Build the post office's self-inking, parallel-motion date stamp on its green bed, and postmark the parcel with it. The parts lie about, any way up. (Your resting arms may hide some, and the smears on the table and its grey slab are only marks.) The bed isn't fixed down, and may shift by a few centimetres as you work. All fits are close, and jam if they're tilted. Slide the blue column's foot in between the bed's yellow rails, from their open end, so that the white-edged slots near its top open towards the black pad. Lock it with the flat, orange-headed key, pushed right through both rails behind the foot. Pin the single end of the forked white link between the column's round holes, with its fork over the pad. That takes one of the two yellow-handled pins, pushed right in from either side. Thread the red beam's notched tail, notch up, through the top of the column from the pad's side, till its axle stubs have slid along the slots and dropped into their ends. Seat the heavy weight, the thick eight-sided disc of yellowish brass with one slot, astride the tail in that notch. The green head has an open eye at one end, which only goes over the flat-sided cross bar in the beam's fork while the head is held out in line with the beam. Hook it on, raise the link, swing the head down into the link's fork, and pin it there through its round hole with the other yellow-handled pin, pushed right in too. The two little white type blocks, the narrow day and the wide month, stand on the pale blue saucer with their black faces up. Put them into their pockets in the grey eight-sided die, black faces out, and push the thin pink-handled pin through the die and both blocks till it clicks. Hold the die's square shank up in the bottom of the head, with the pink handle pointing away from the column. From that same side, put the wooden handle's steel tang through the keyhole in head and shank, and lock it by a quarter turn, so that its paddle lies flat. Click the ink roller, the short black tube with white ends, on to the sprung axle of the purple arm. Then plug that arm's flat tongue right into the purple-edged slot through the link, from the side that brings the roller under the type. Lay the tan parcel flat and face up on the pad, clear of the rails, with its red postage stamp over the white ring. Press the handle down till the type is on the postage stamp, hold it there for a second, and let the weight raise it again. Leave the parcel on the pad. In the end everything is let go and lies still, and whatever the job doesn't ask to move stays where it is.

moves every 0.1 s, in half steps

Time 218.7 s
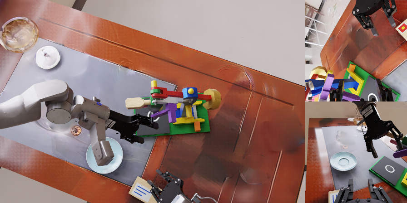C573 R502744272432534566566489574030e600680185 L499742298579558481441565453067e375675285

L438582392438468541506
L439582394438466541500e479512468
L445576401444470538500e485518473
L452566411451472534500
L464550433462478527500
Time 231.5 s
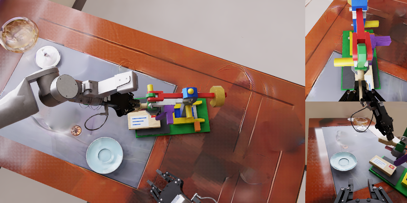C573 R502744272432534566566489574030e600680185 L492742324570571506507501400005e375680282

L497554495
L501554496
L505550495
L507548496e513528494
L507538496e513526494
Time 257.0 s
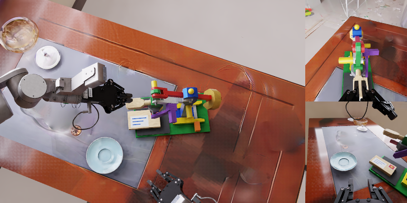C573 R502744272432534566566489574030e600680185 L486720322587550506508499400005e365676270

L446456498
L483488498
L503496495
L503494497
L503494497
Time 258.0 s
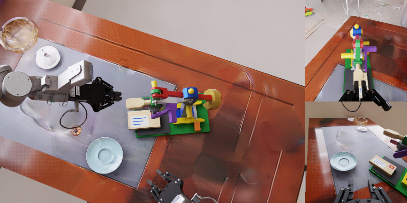C573 R502744272432534566566489574030e600680185 L482717322586551506508500400005e361667268

L502496501
L502496501
L501496502
L501496502
hold
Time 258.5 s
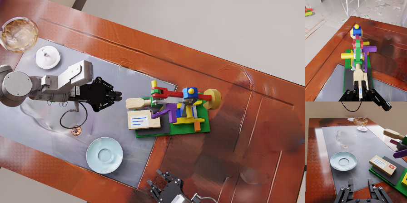C573 R502744272432534566566489574030e600680185 L482717322586551506508500400005e361667268

hold
hold
hold
hold
hold
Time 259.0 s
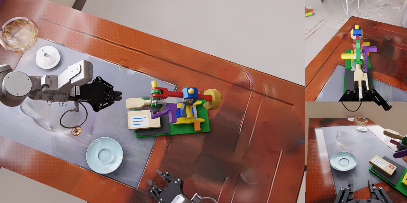C573 R502744272432534566566489574030e600680185 L482717322586550507508500400005e361667268

done
